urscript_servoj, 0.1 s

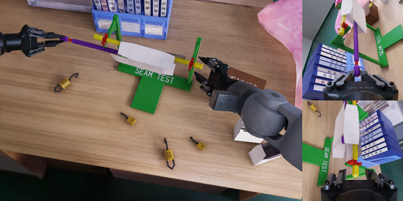R joints 59 46 -97 113 54 -22 -7, 572 -38 315, 63 52 -58, 70 -7 71, 44. L joints 35 -26 -19 -68 -15 -38 71, 601 390 267, 53 -73 -44, -60 4 -80, 15. Camera 92 -6 1163, 38 8 -92, 21 -98 0
servoj([1.0228, 0.7963, -1.6886, 1.9657, 0.9474, -0.3891, -0.1213]) # right
rq_move(146) # right
servoj([0.6095, -0.4620, -0.3311, -1.1873, -0.2587, -0.6682, 1.2453]) # left
rq_move(218) # left

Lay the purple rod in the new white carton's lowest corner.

rq_move(144) # right
servoj([0.5839, -0.4718, -0.2902, -1.1997, -0.2554, -0.6614, 1.2313]) # left
rq_move(255) # left
